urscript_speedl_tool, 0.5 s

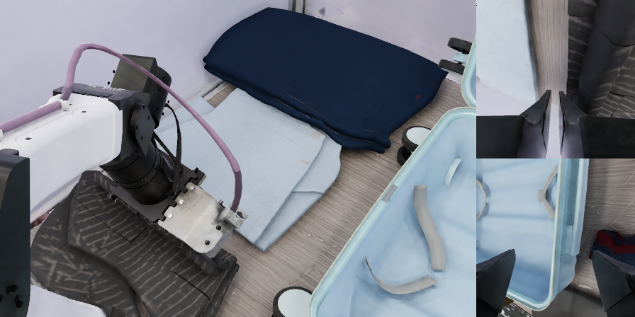R 474 528 150, 6 60 80, 73 52 -44, 88. L -109 633 539, 26 93 27, -61 38 -70, 7. Camera 698, -1 72 69, 100 1 0

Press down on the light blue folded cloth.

speedl(in_tool([0.000, 0.000, 0.000, 0.00, 0.00, 0.00]), a=5) # right
rq_move(0) # right
speedl(in_tool([0.001, -0.001, 0.001, 0.01, 0.01, 0.01]), a=5) # left
rq_move(197) # left
